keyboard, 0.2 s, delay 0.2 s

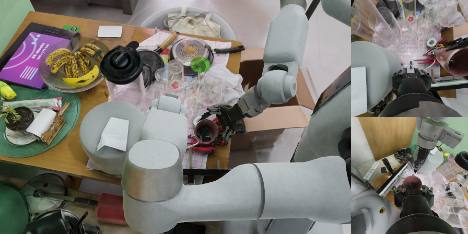R 96 904 492, -63 77 -5, -45 -31 83, 80. L -45 966 483, -7 97 21, 98 11 -17, 32. Camera 1040, 0 85 52, 100 0 0

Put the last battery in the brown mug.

R> x17 L> d2 f20 w4 x1
